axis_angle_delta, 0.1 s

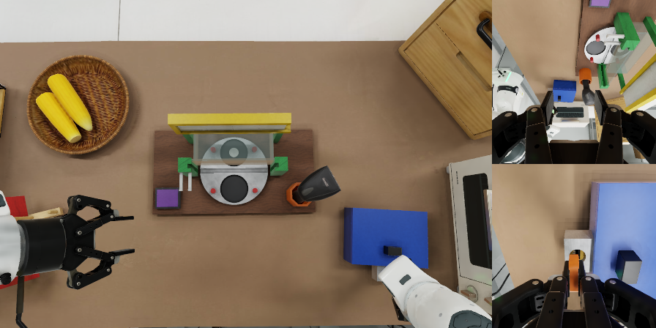R 302 -328 91, -1 -14 -99, 100 -8 0, 11. L 437 225 311, 3 -60 -80, 100 5 0, 53. Camera 484 11 870, 13 1 -99, -1 -100 -1

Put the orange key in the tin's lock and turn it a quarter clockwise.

right position: 0.4 0.0 -0.3; rotation: -0.37 0.02 -0.93 0.5; gripper: 0.0
left rotation: -0.27 -0.79 0.55 0.1; gripper: 5.4
